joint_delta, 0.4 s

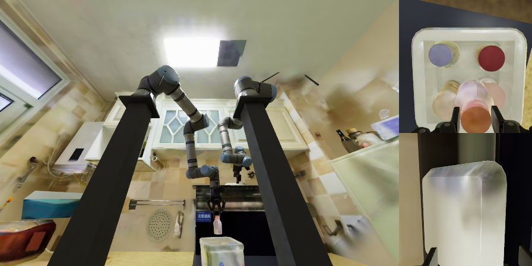R joints -79 -171 -107 57 82 96, 656 -354 524, 76 0 -65, -65 0 -76, 87. L joints -121 -185 -68 -17 90 137, 479 -138 266, 0 0 -100, -21 98 0, 38. Camera -459 -25 305, 83 1 55, 0 -100 0

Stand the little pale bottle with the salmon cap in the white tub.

R500500500500500500501 L494494511493500500462
